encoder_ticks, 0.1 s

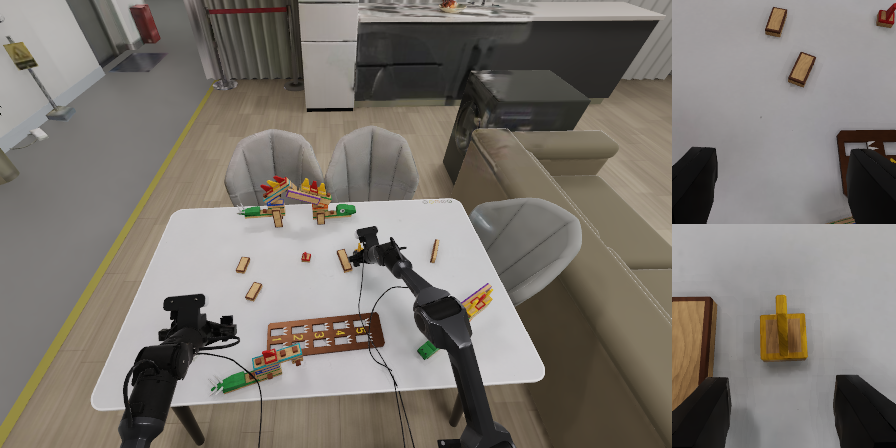R joints 17 141 -117 0 33 4, 593 -111 40, 57 18 -80, 24 -97 -4, 53. L joints 3 55 -46 0 43 1, 269 301 233, 68 3 -74, 3 -100 -1, 69. Camera -68 23 907, 69 -3 -72, -5 -100 0
2240,3656,721,2046,2421,2094,53,2082,2671,1528,2043,2536,2056,69

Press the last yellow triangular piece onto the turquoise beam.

2242,3649,712,2009,2361,2105,52,2082,2671,1528,2043,2536,2056,70
